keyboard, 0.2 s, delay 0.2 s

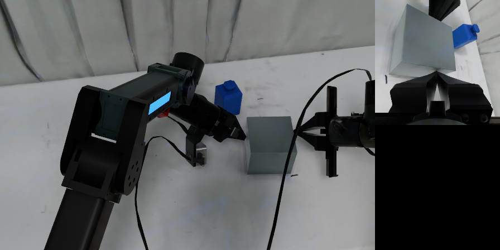R 224 709 520, -64 62 46, 1 -58 81, 0. L 112 726 522, 77 63 -4, 38 -51 -77, 0. Camera 783, 0 80 60, 100 0 0

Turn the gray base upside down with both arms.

R> d7 r2 s3 L> a8 r1 w3 j1
